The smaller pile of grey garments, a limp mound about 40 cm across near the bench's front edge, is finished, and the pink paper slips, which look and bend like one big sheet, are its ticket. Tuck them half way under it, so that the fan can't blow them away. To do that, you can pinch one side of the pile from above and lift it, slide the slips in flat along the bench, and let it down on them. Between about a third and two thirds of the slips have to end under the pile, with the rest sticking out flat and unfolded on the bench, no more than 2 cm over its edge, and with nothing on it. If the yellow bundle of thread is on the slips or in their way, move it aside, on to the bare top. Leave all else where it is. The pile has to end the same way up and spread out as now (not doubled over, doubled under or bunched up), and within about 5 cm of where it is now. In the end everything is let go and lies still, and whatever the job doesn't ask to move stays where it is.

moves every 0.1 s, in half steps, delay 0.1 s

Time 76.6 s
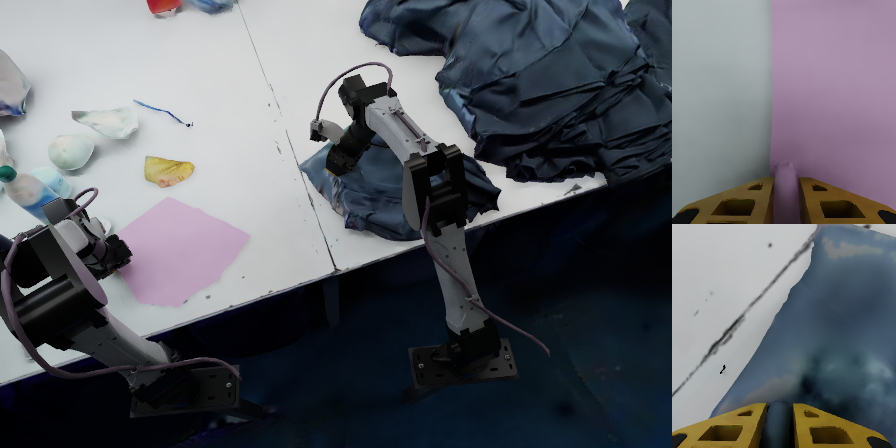C562 R500705397455589496543526586010 L372721340485597520579500562009

R493338510525502533500 L504504498
R486330502526500536500 L504504498
R475350494521496535500 L504504498
R476332495524496539500 L504504498
R473342493522494538500 L504502498
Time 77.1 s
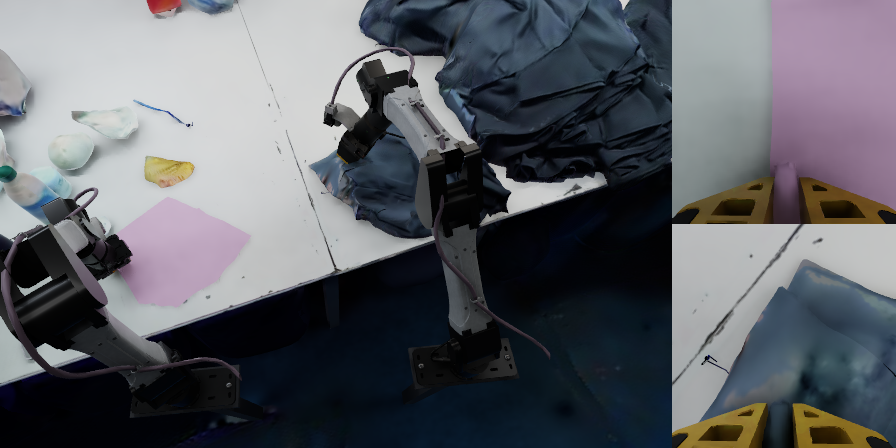C562 R505696400451587502546524585010 L372721340485597520579500562009

R471350492521494535500 L504504498
R467358491522494531500 L504504498
R465364490523492529500 L504504498
R465366490523492529500 L504504498
R465366490522492528500 L504504498
